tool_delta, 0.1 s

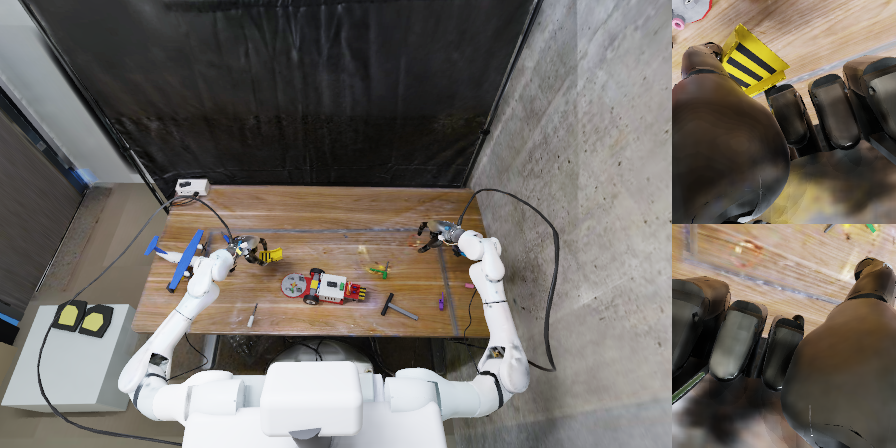R 338 1125 665, -34 94 -5, -15 -10 -98, 66, tips -35 -124 241, -33 -202 243, -7 -144 142, 13 -146 138, 32 -150 128. L -253 1210 645, 33 94 -4, -15 9 98, 47, tips -37 141 234, -38 201 235, -12 152 144, 5 158 133, 24 162 123. Camera 1373, 2 83 55, 100 -2 0

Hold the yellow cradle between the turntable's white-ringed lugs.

R500500500500500500502t500500500i500500500r500500500l500500500 L505499494500500500453m500500500
